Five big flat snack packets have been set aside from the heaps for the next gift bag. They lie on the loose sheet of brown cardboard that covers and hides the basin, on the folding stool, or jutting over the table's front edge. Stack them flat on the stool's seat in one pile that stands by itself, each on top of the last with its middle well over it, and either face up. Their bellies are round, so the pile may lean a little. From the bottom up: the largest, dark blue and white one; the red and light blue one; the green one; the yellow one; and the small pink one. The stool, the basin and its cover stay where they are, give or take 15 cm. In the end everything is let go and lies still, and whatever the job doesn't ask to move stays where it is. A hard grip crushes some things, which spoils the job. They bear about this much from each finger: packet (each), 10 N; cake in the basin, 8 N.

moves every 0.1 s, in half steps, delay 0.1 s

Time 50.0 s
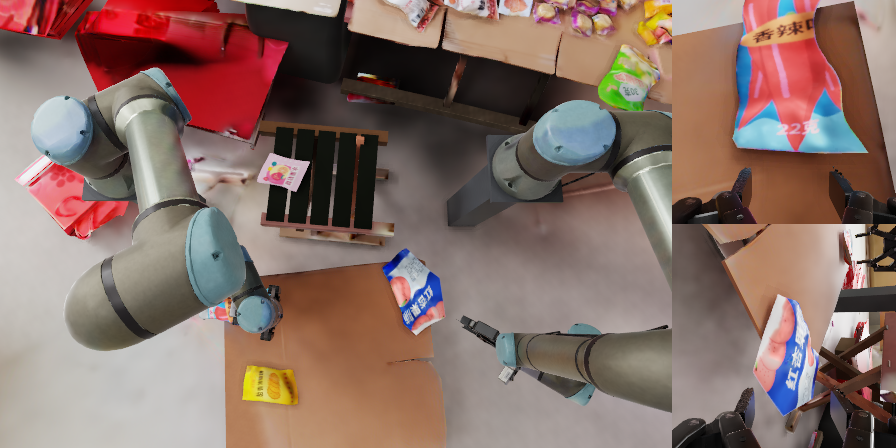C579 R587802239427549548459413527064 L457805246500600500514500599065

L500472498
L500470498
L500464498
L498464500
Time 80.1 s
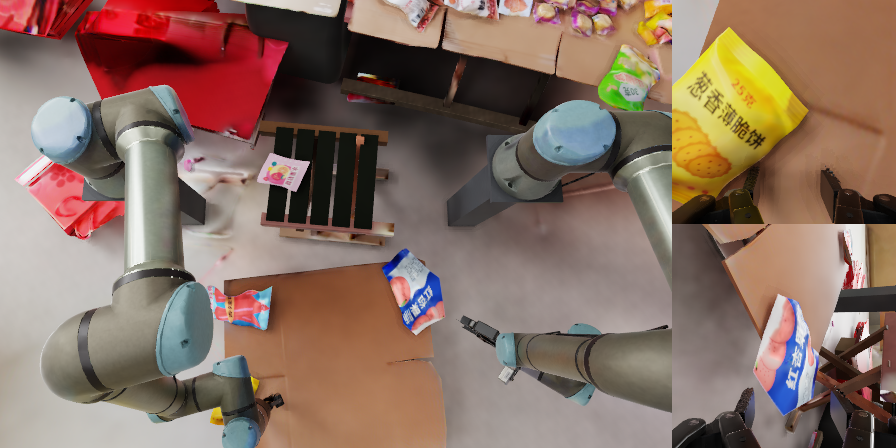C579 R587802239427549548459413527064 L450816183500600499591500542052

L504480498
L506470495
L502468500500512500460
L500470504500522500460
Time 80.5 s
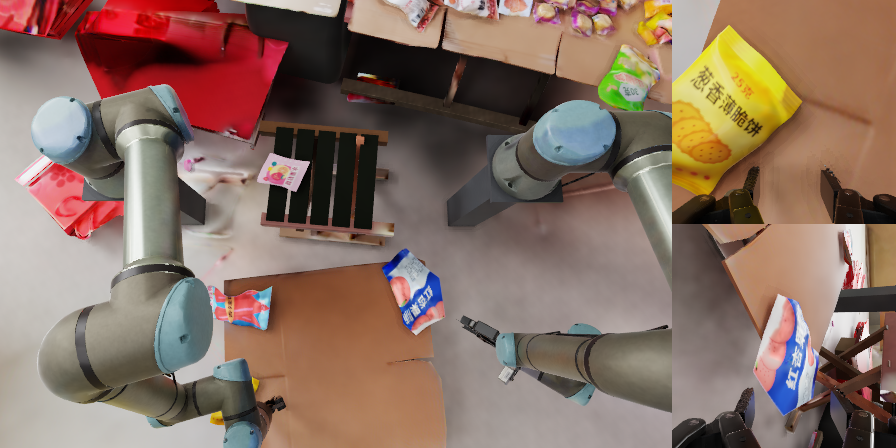C579 R587802239427549548459413527064 L451812182500600500591500540050

L496472504500528500460
L488484497500520500470
L477496490500516500486
L468502485500512500494
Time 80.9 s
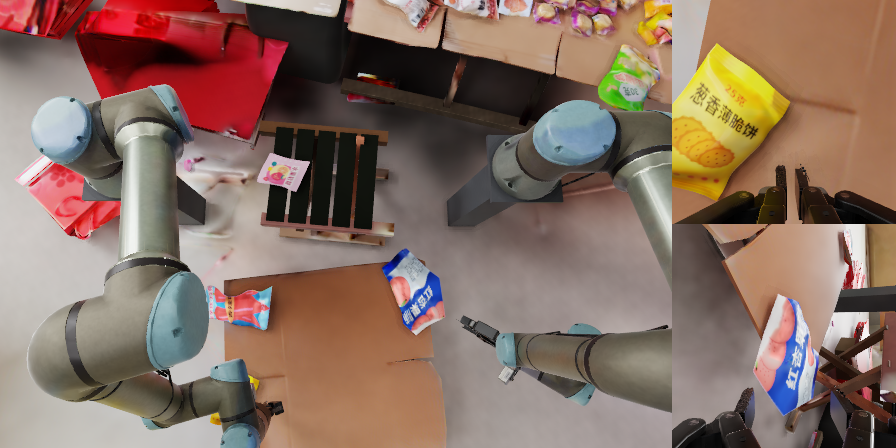C579 R587802239427549548459413527064 L449808182500600499596500527004

L468502485500512500500
L468504485500512500500
L470504485500514500500
L470504485500514500496
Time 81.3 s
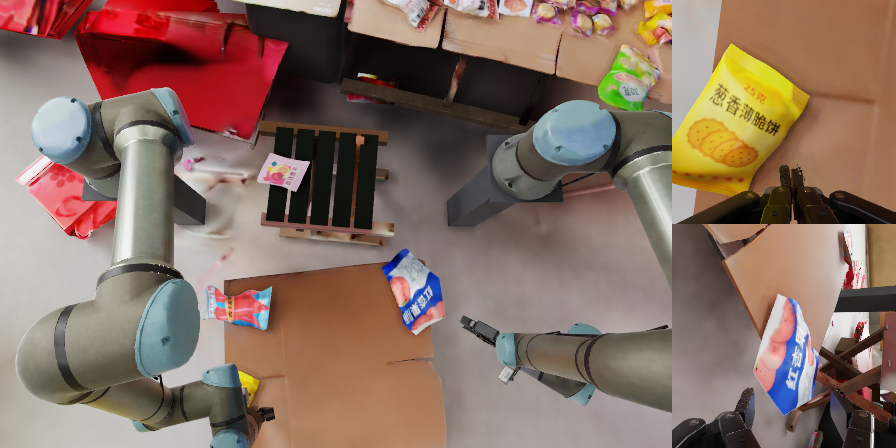C579 R587802239427549548459413527064 L444808179500600499598500519003

L471506487502512500514
L469506487502512500500
L469506487502512500500
L469506487500514500489
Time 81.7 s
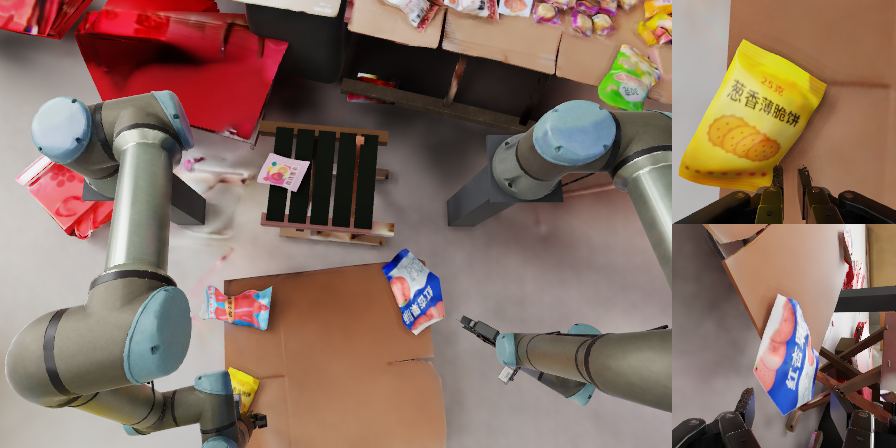C579 R587802239427549548459413527064 L439808176500600500599500511017

L469508487500514500486
L471508487500514500487
L471506489500512500500
L471506489502512500500
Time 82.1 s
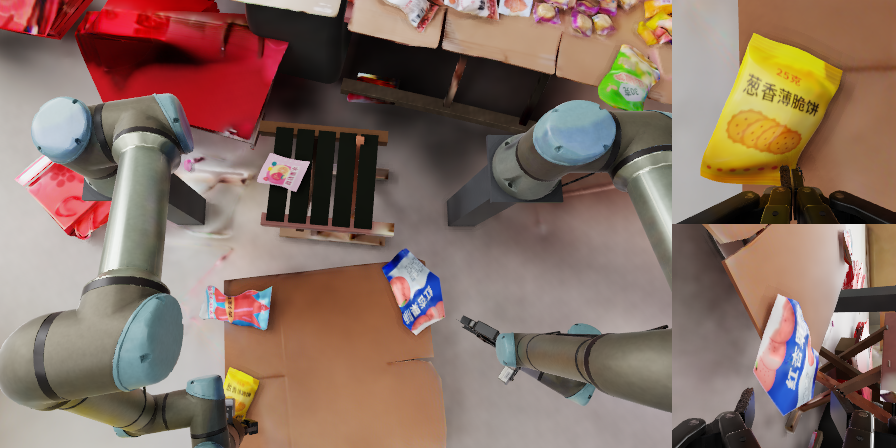C579 R587802239427549548459413527064 L434808174500600499600500503003

L469506489502512500500
L469508487502514500496
L469508487500514500514
L471508487500514500500
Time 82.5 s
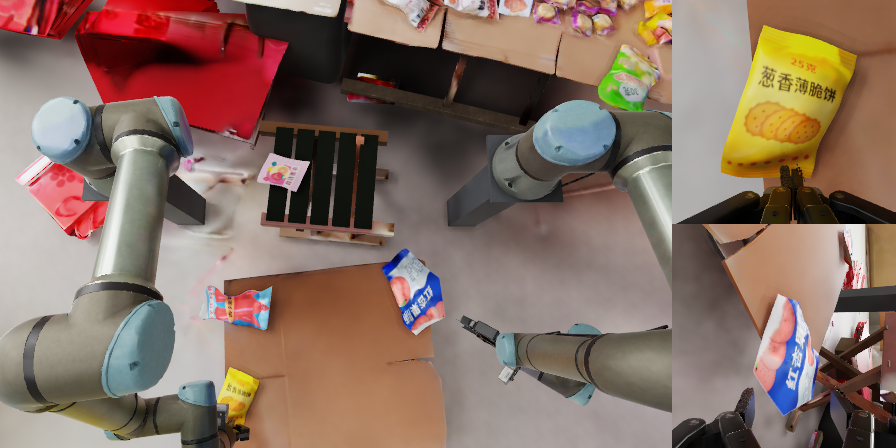C579 R587802239427549548459413527064 L428809171501600500600499495001

L471506489500512500500
L473506489500510500489
L479506494502508500486
L483506494502508500487
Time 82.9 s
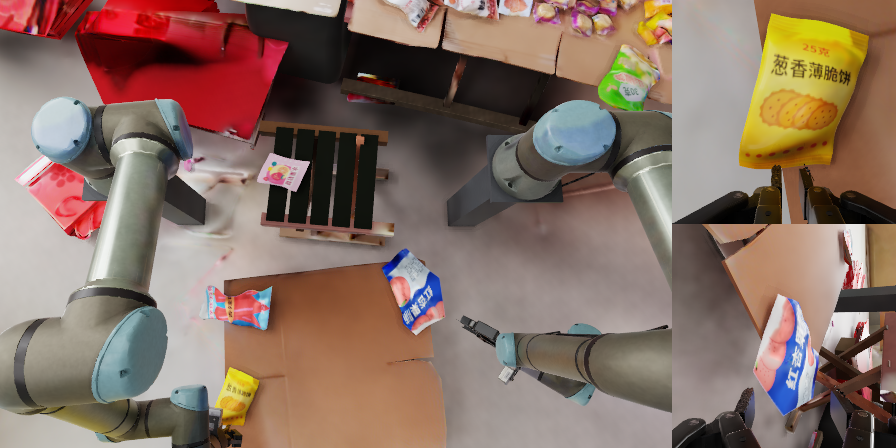C579 R587802239427549548459413527064 L424809169501600499599499489010

L483506496502508500500
L481506494500508500500
L481506494500506500500
L483506494500506500496
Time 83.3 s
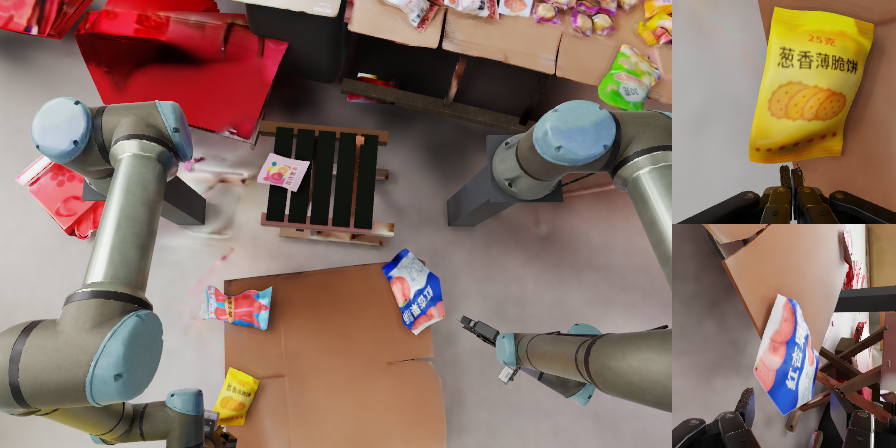C579 R587802239427549548459413527064 L421809167501600499599499484003

L483506496500506500514
L486506497502506500500
L488506497502506500500
L488506497502504500489
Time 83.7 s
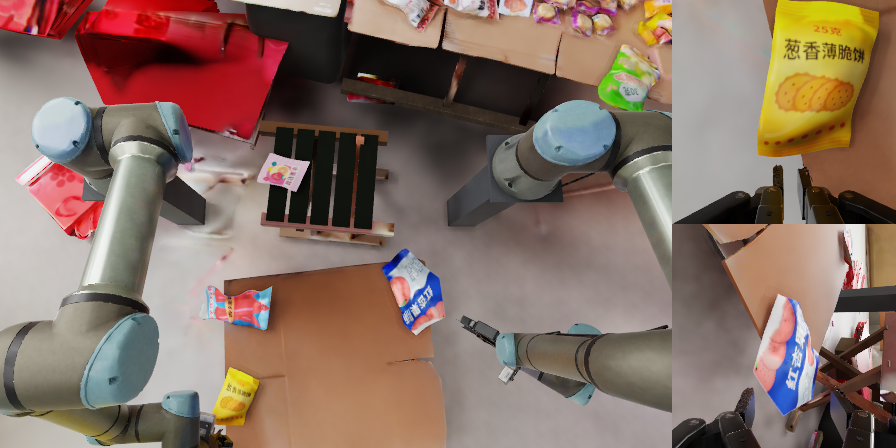C579 R587802239427549548459413527064 L419809166501600500598499480017

L490506499500504500486
L490506499500504500487
L492506499
L492508501
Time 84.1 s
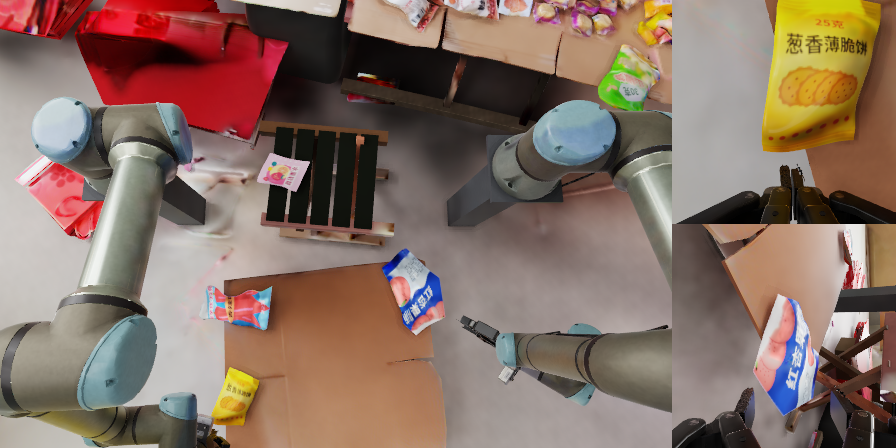C579 R587802239427549548459413527064 L417809165501600499597499478003

L492506499500502502500
L492506501502504502496
L492506499502504500514
L494506501
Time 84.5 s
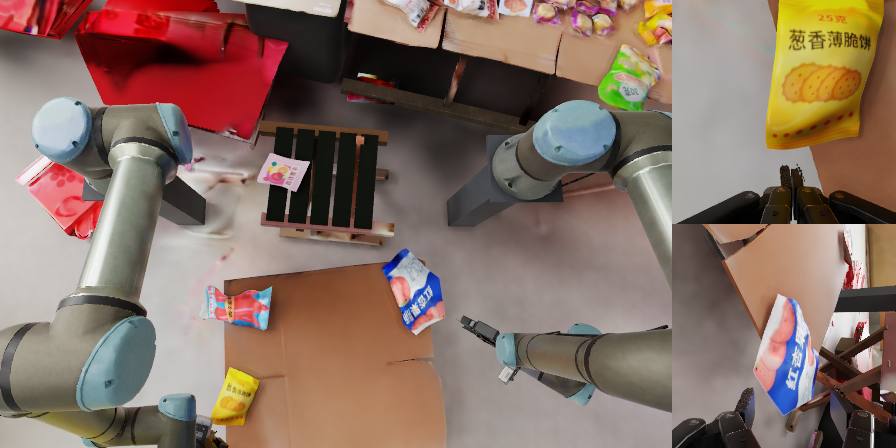C579 R587802239427549548459413527064 L416809165500600500597500476001

L494506501
L494506501500502500489
L492506499500504500486
L492506499500504500487
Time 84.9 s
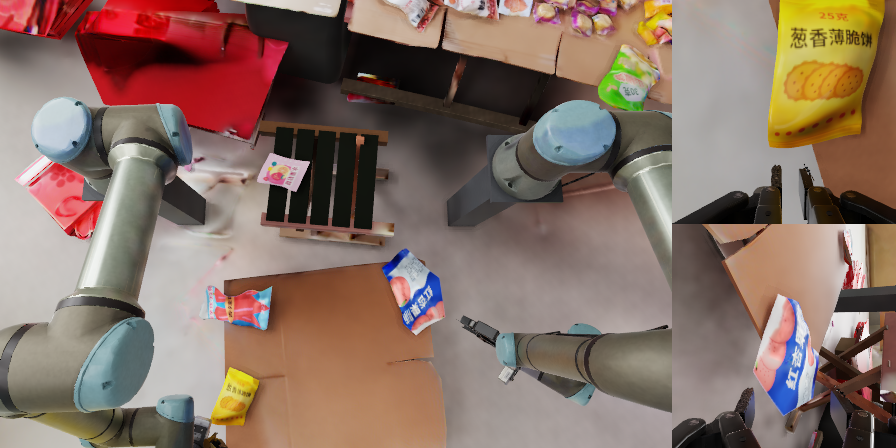C579 R587802239427549548459413527064 L415809164501600500597499475003

L492504501
L494506501
L496504500500502500500
L498502502500504500496
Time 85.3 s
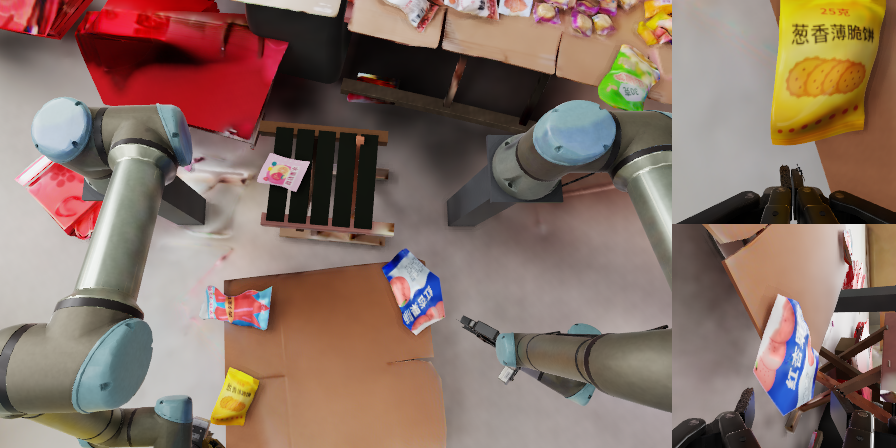C579 R587802239427549548459413527064 L414809164501600499597499474003

L498502504500504500514
L498502502
hold
L498502500500500500489
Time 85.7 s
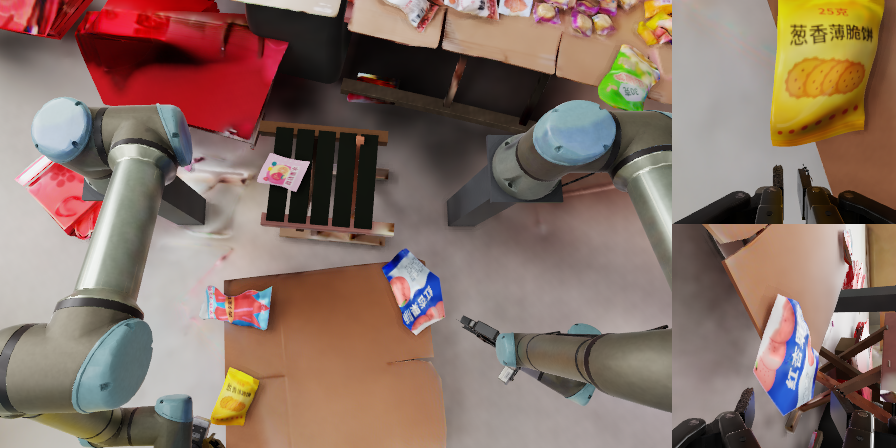C579 R587802239427549548459413527064 L414810164501600499596499472017

L498502500500500500486
L498502500500500500487
hold
hold
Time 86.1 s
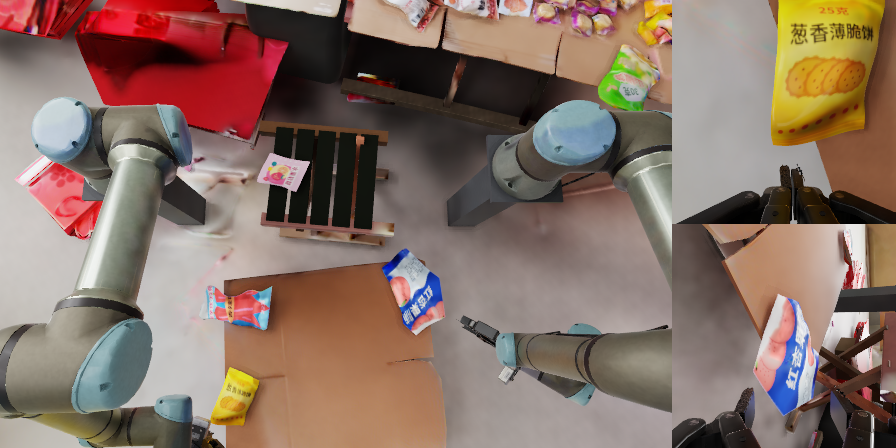C579 R587802239427549548459413527064 L414810164501600499596499472003

hold
L500514502
L500526502
L502534500
L502534500
L502522500
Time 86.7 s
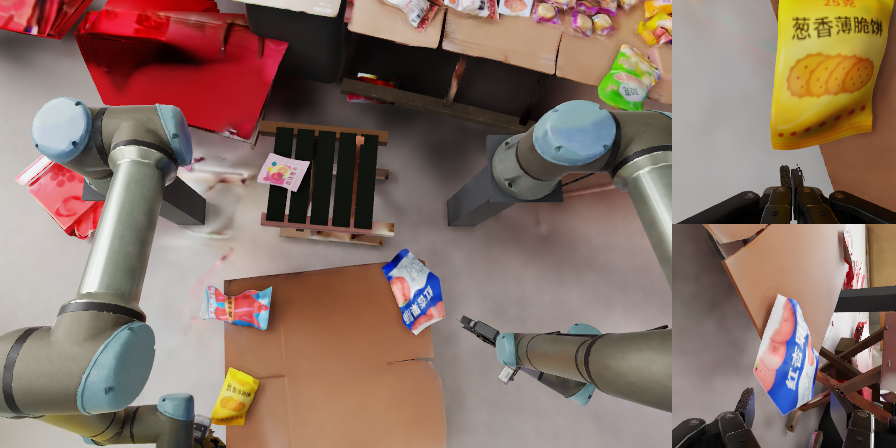C579 R587802239427549548459413527064 L414815164501600499596499472003

L502522502
L502524500
L502528500
L502520504
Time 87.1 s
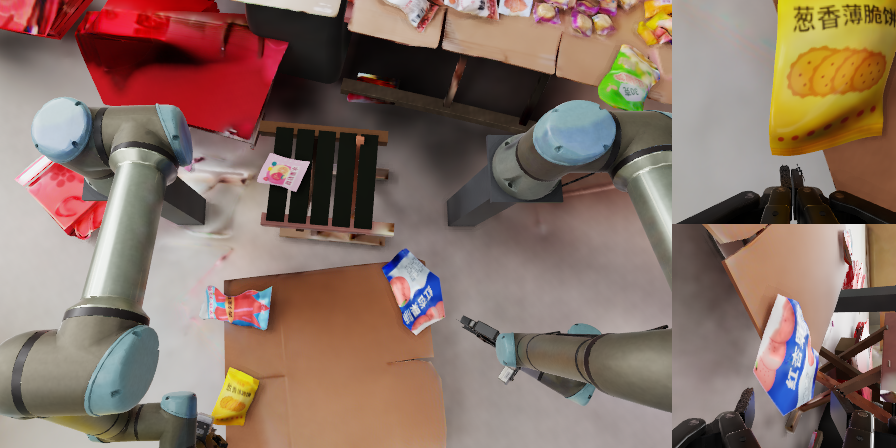C579 R587802239427549548459413527064 L414819164501600499596499472003

L503514510
L506510516
L508506519
L500502524502510500496
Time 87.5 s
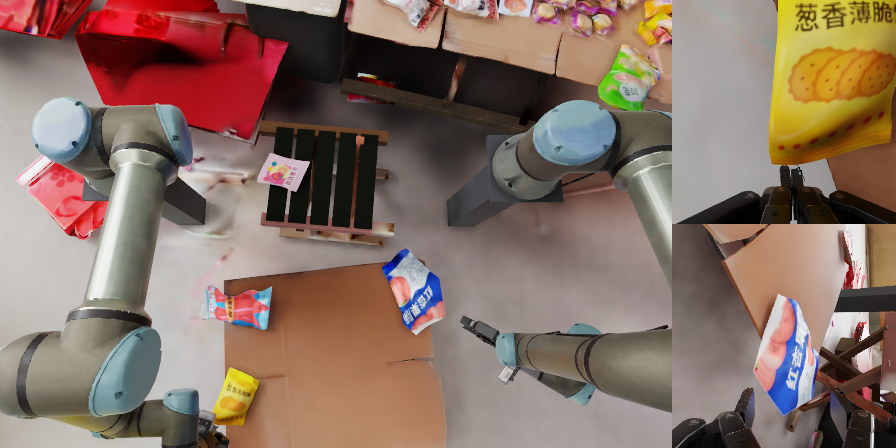C579 R587802239427549548459413527064 L415821166501600499596499472003

L491500527502520500514
L484496526500528500500
L489496515498518500500
L491496515498518500489
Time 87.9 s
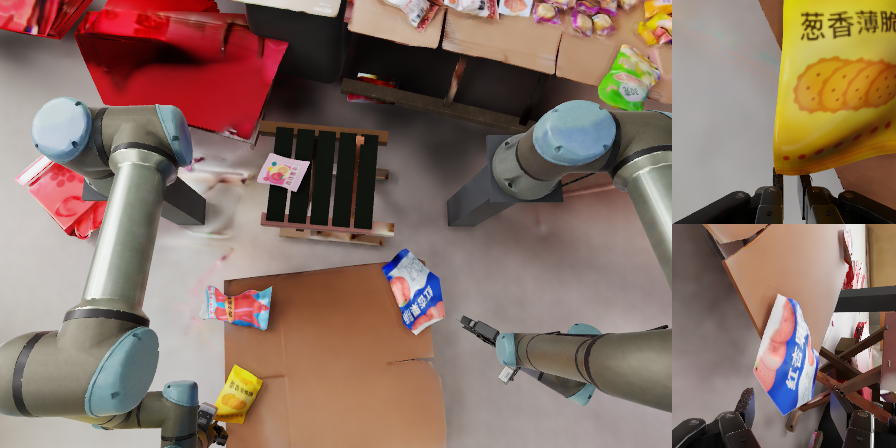C579 R587802239427549548459413527064 L413821171501600500592499460017

L492496517500518500486
L488496523500524500487
L490496519500520500500
L492496517500518500500
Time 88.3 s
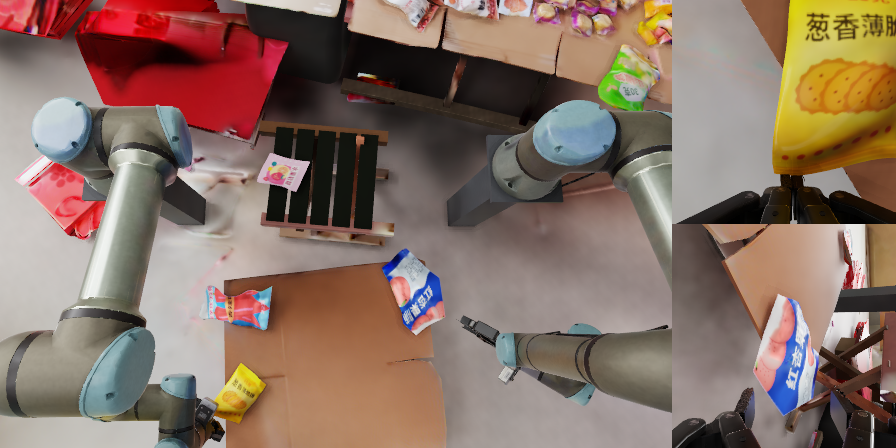C579 R587802239427549548459413527064 L411821175501600500586499449003

L495496515500516500500
L495496515500516500496
L495496515500514500514
L495496513500512500500
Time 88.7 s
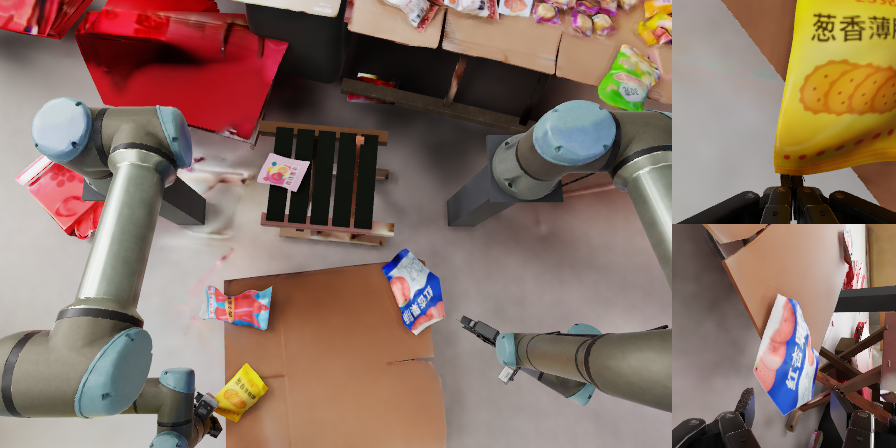C579 R587802239427549548459413527064 L410821178501600500580500441001

L497496510498512500500
L499496506498510500489
L499496506500508500486
L499496506500506500487
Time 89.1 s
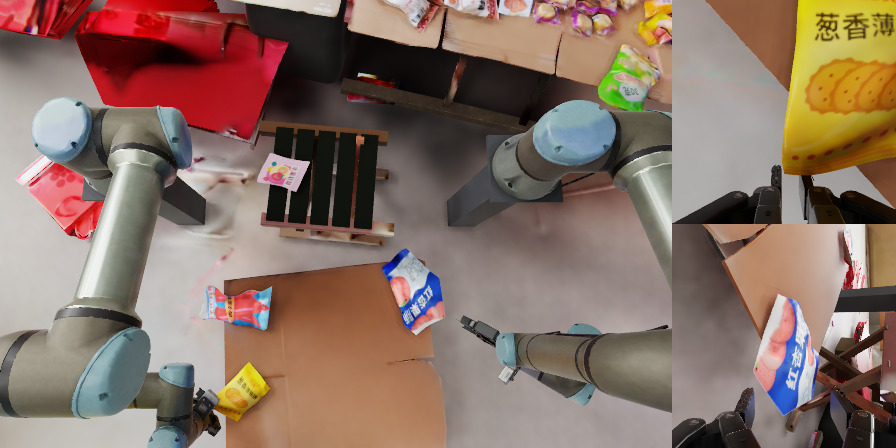C579 R587802239427549548459413527064 L410821180501600500577499436003

L499496508500508500500
L499496506498508500500
L498496504500508500500
L498496504
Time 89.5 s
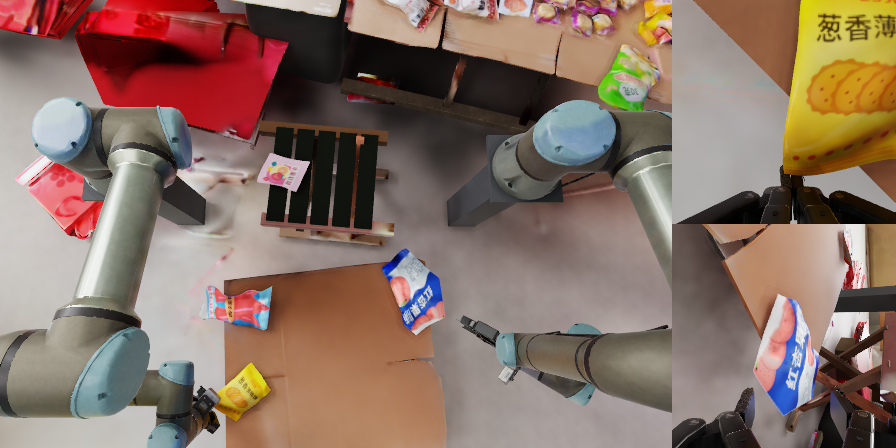C579 R587802239427549548459413527064 L410821181501600500573499432003

L498496504500504500496
L498496504500504500514
L500496502500506500500
L500496502
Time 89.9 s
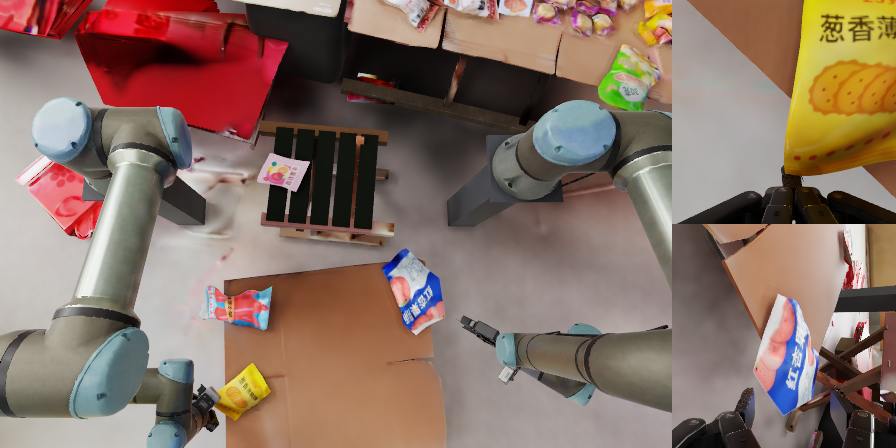C579 R587802239427549548459413527064 L409821182501600500572500430014

L500496504500506500489
L500496504498506500486
L498496504498506500487
L498496504
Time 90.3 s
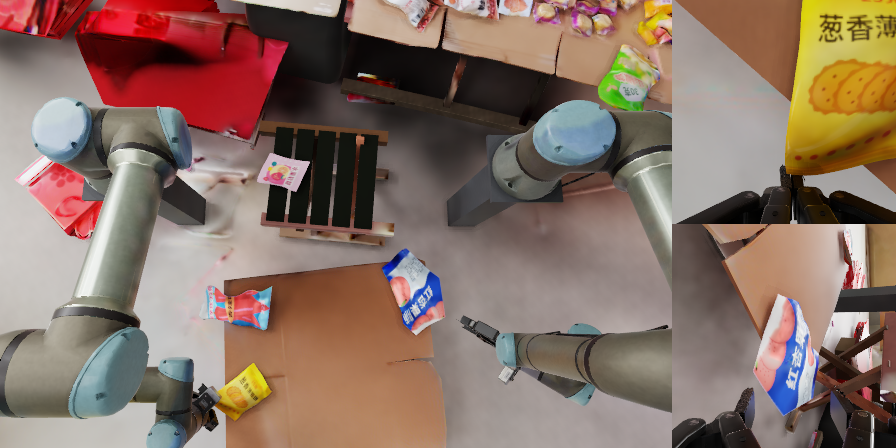C579 R587802239427549548459413527064 L409821183500600500569499428003

L498496504500504500500
L500496502
hold
L500496498
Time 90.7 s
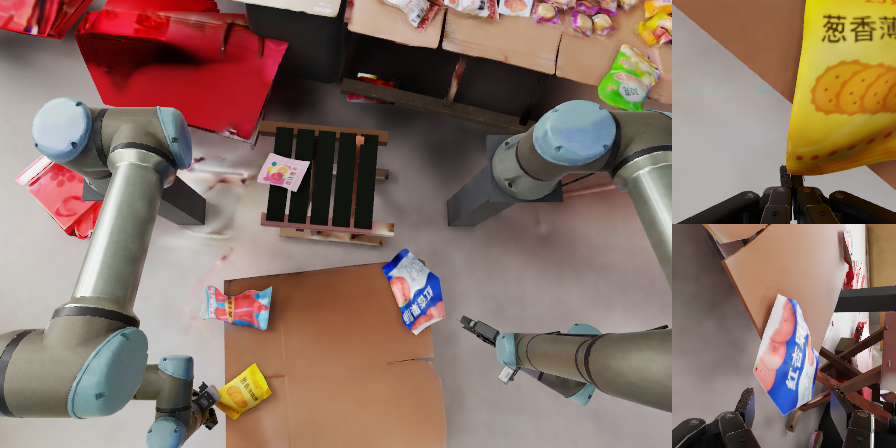C579 R587802239427549548459413527064 L409821184500600500568500426003

L500496498
L500496498
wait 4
L493496493
L485494487
L483484486
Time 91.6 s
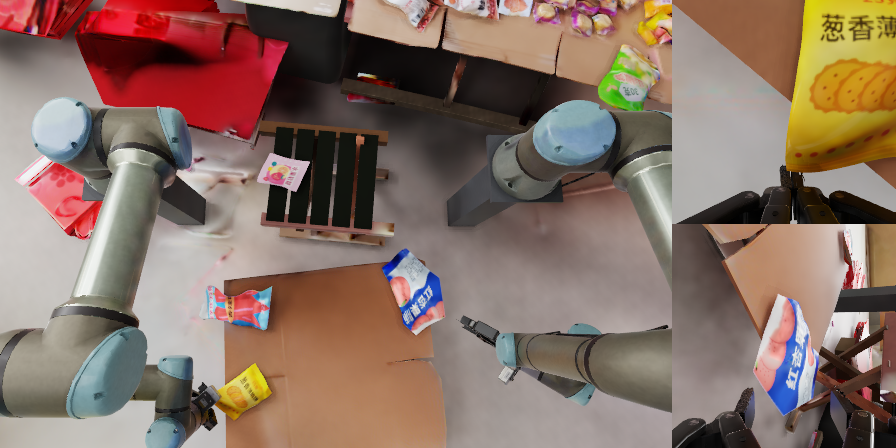C579 R587802239427549548459413527064 L408820183500600500568499426003

L487476487
L491468489
L493476493
L496476496500502500540
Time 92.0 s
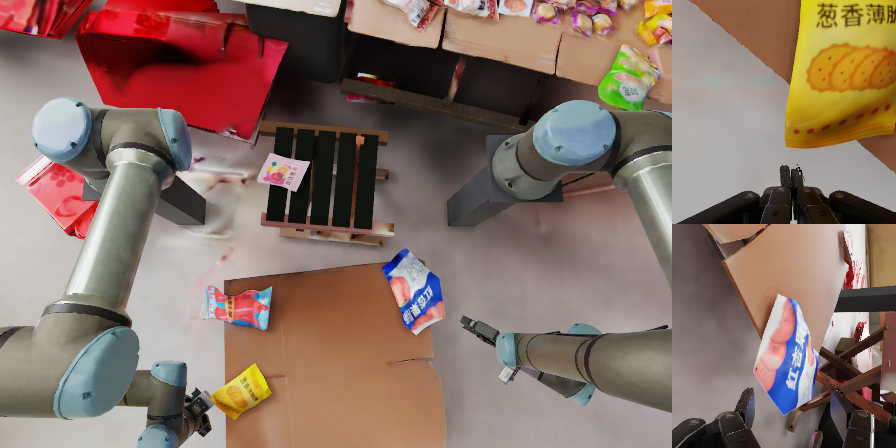C579 R587802239427549548459413527064 L406815181500600499568499426003

L496474498500502500540
L496468498500502500540
L496468496500500500540
L498472496500500500532
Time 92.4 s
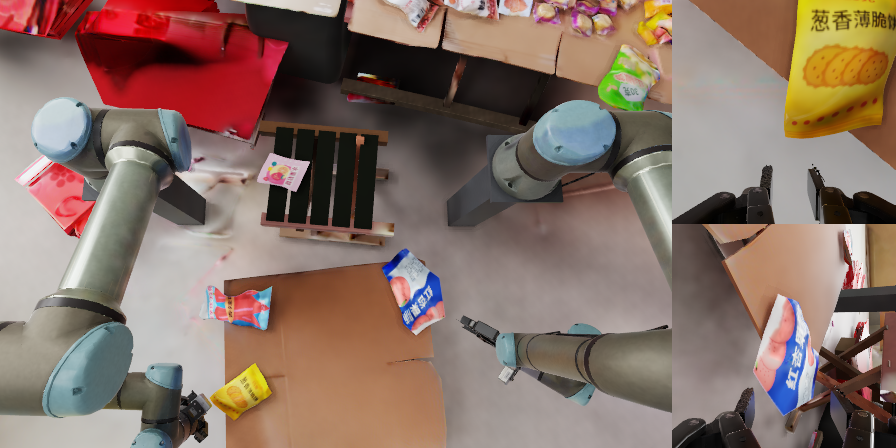C579 R587802239427549548459413527064 L405810180500600499567499426044

L498482498500498500520
L500494500502500500507
hold
hold
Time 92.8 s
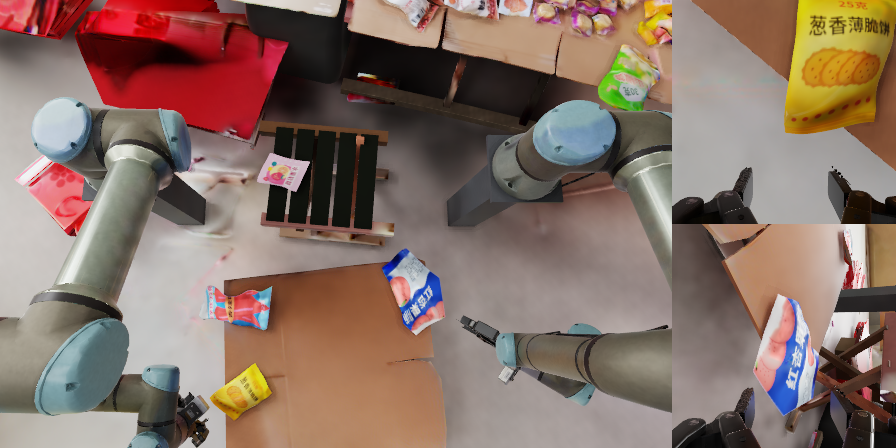C579 R587802239427549548459413527064 L405808180500600500567500426064

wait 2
L498502502
L493504509502496500500
L486508519504490498500
L479512532507486493500
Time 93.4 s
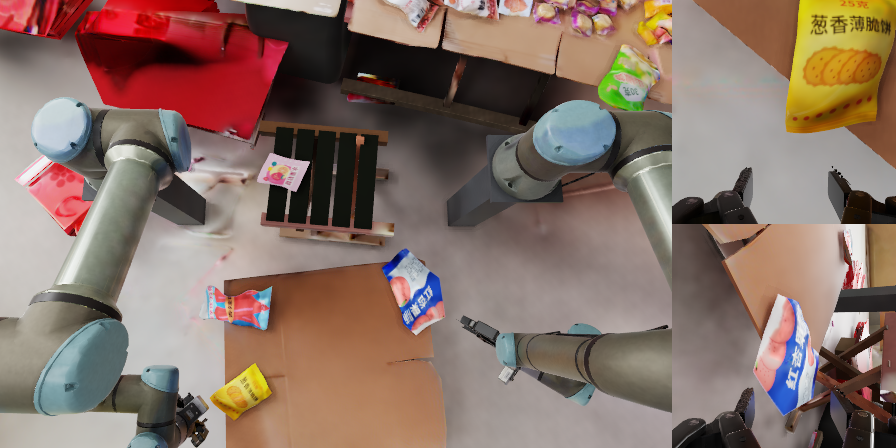C579 R587802239427549548459413527064 L404808181501600501569500427064

L474514541509482491500
L469516549511480489500
L466516558511476485500
L464516566510474483500
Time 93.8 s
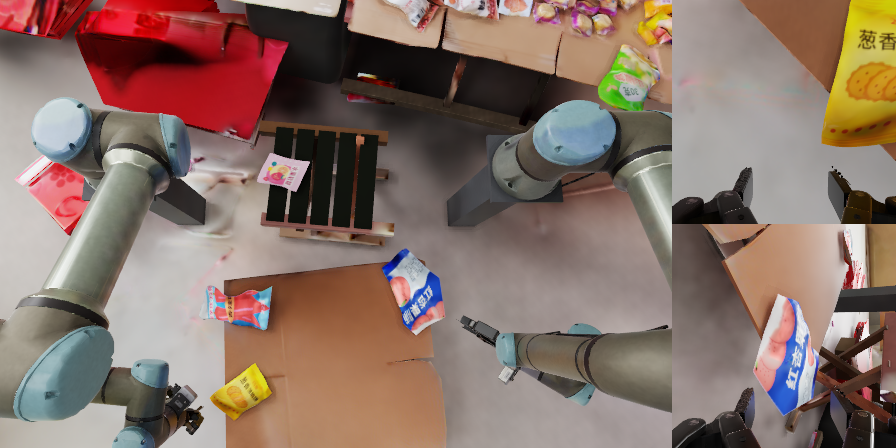C579 R587802239427549548459413527064 L399811190507599508577499437064

L465514572510470479500
L467512576510468477500
L470510579507468473500
L474508583505468471500
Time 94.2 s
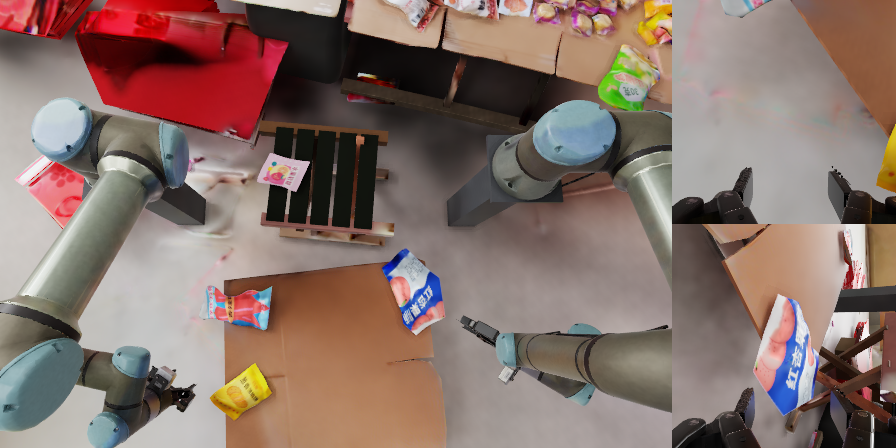C579 R587802239427549548459413527064 L392814203519597516588490453064

L478504585501470470500
L484498584499470468500
L490494581497470466500
L494490577494472464500
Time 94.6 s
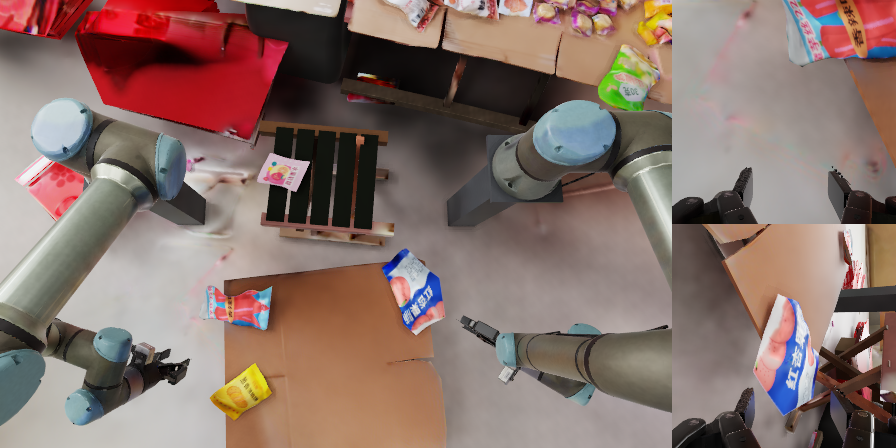C579 R587802239427549548459413527064 L389814219535591521591472471064

L499488574490474465500
L503484570487476465500
L508480563485478467500
L510478557483480468500
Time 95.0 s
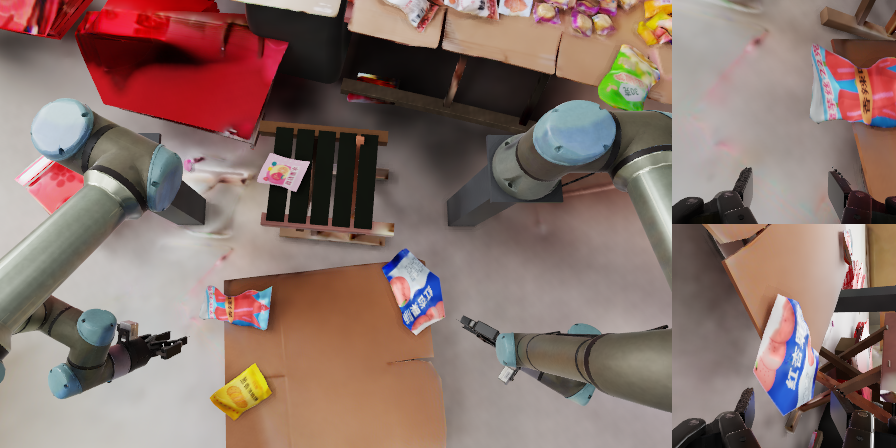C579 R587802239427549548459413527064 L389811231551583521586451488064

L513476551483484470500
L512476545481486474500
L514476537482488476500
L513478531482490480500
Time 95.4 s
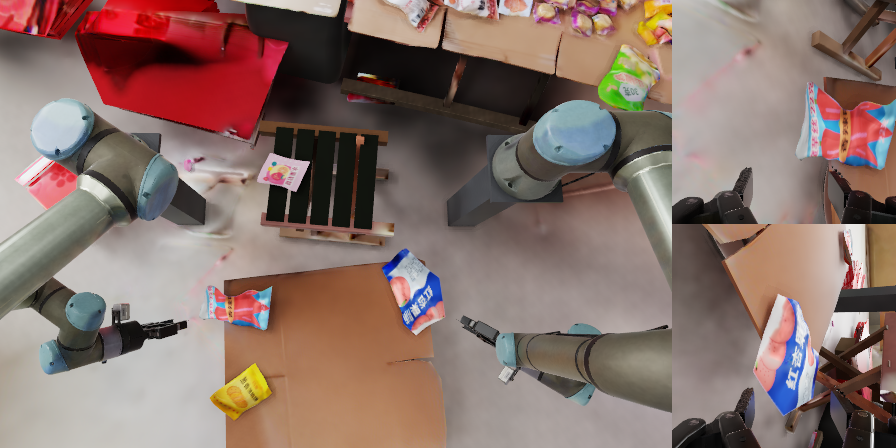C579 R587802239427549548459413527064 L392807240563576518577436503064

L510480523484492481500
L510484521489494487500
L507488513491496489500
L505492510495498494500
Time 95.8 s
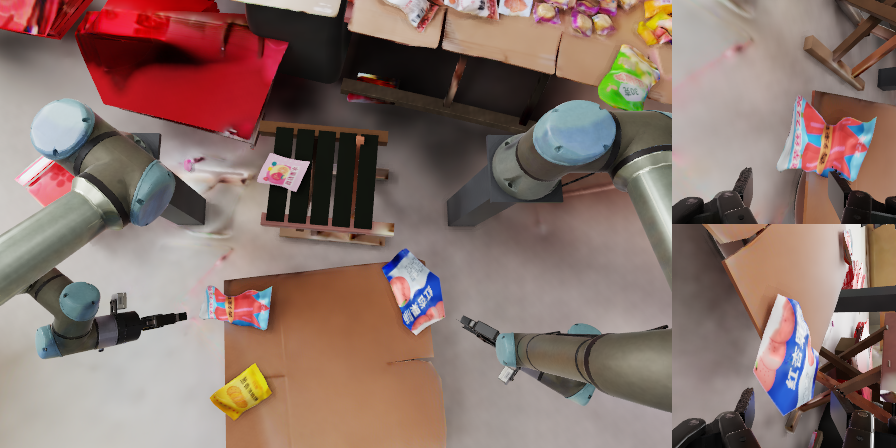C579 R587802239427549548459413527064 L393804244569571514570429512064

L502496504
L502498504
hold
hold
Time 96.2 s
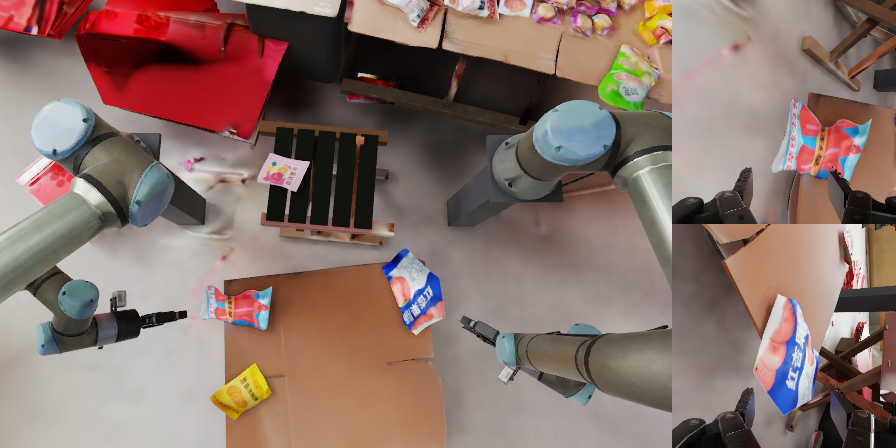C579 R587802239427549548459413527064 L394803244570570514569429513064

hold
R492510503504500504500
R475534514512502515500
R454564527519502530500
R445582536524500538500
R449580535521496534500
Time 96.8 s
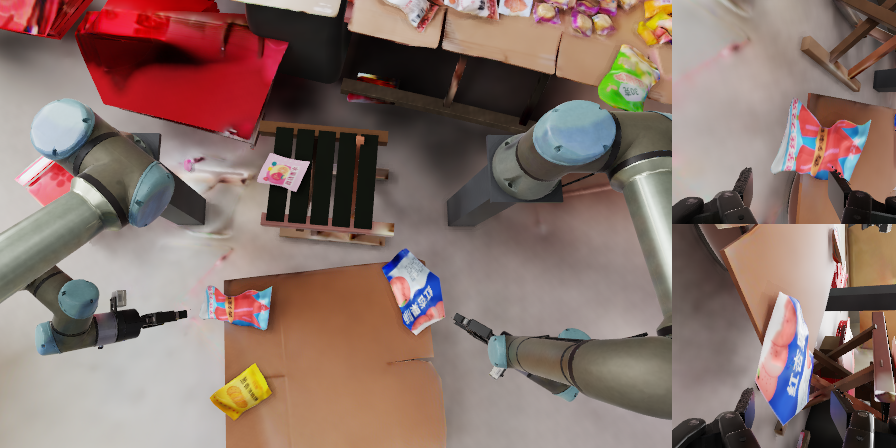C579 R580811243421532552473405518064 L394803244570570514569429513064

R467558527516496523500
R483528514507498511500
R496508504
hold
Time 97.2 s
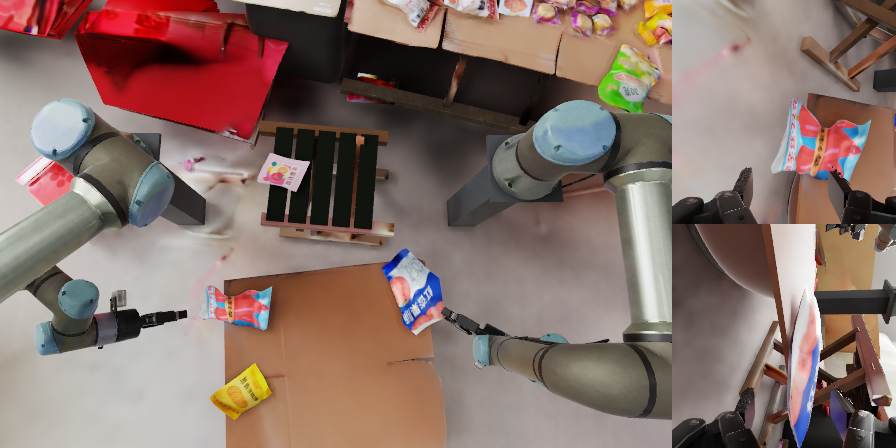C579 R576818246417520553483402511064 L394803244570570514569429513064

hold
hold
R494500505507500509472
R489498507512500519472
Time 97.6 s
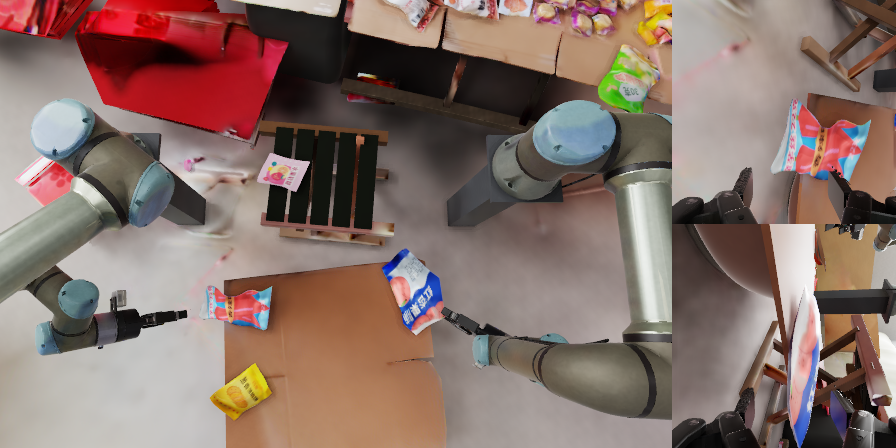C579 R576818247417519553484402510063 L394803244570570514569429513064

R483498508517498526473
R483498510517500528490
R489500507512500519500
R492500505505500508500
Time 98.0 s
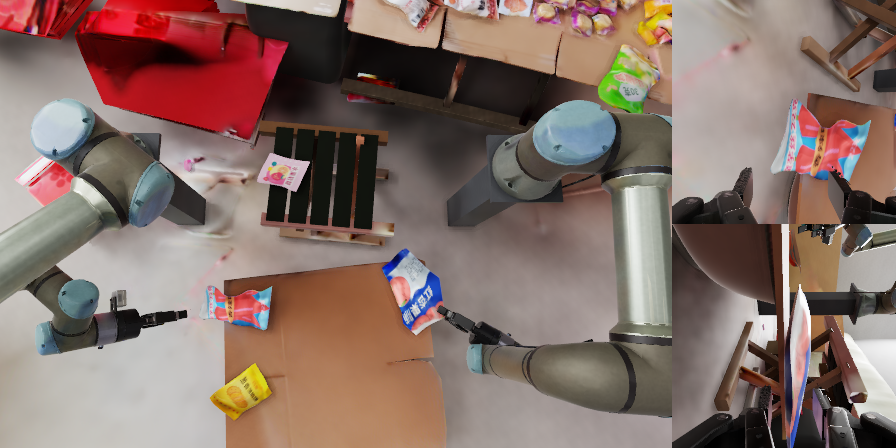C579 R573817248416499554501400500036 L394803244570570514569429513064

R496500502500500498479
R498500502500500500479
R500498498498500500480
hold
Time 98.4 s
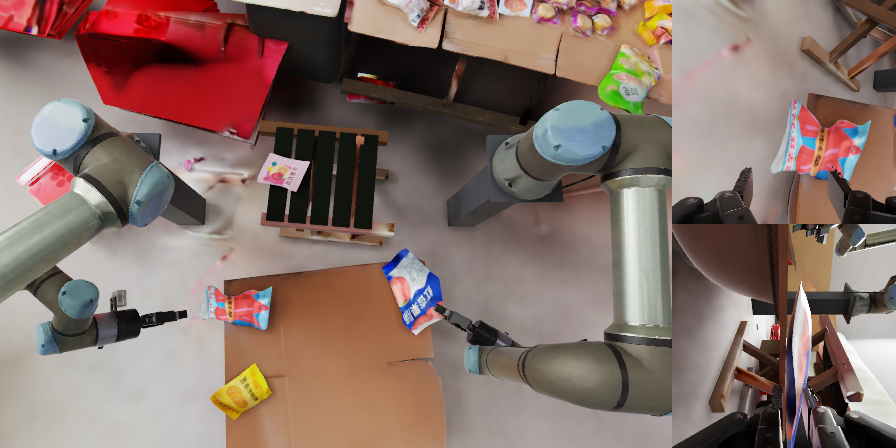C579 R572818248416499554501400500015 L394803244570570514569429513064

hold
hold
hold
hold
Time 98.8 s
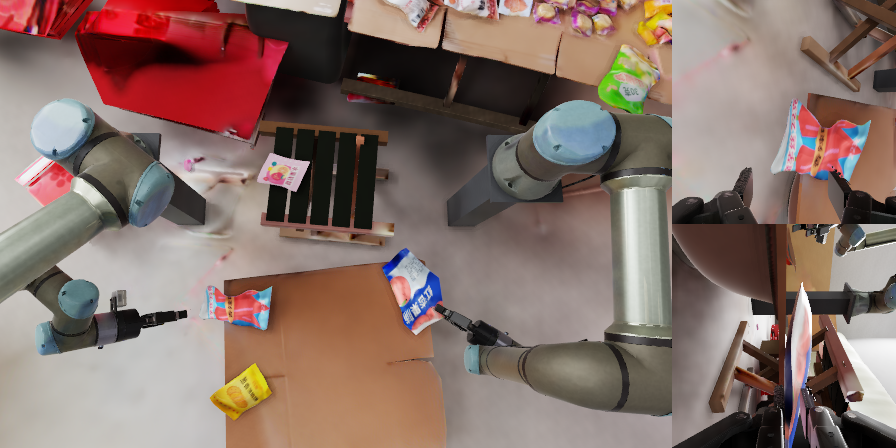C579 R573818249416500553500400500015 L394803244570570514569429513064

hold
hold
hold
R500488500502500504500
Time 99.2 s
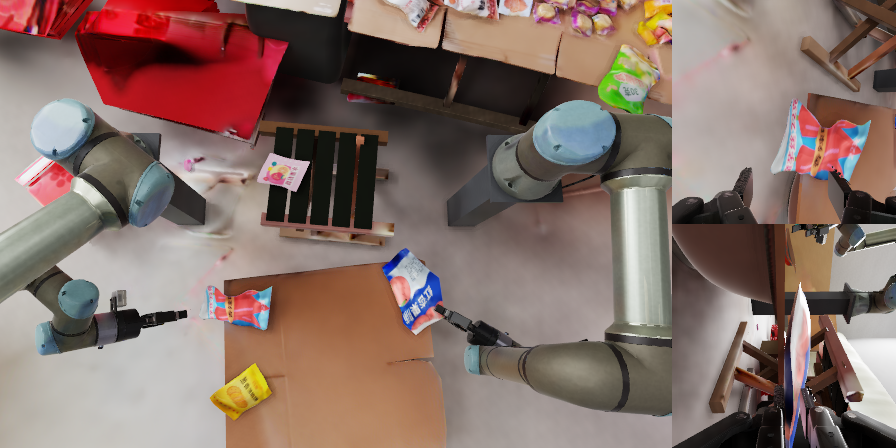C579 R573818248415500553500400500015 L394803244570570514569429513064

R498476500505500506500
R498474500505500506500
R498474500505500506500
R498472502505500506500
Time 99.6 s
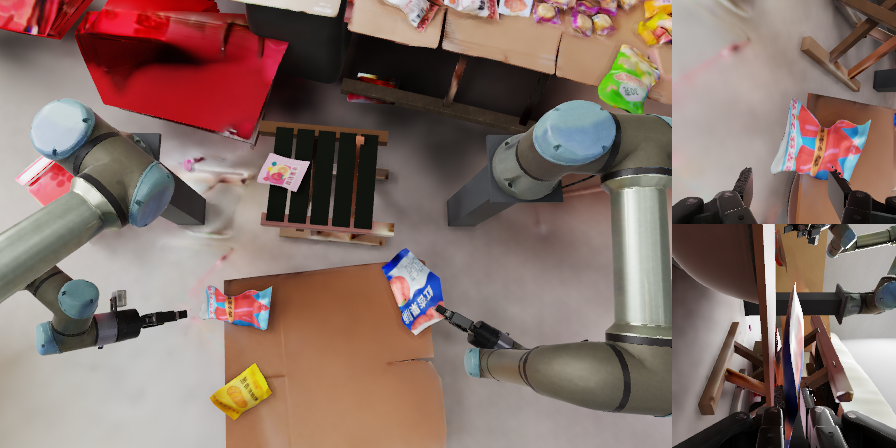C579 R572813248415496553504400497015 L394803244570570514569429513064

R498470502505500508500
R498470502
R496470504
R496468504502502502500
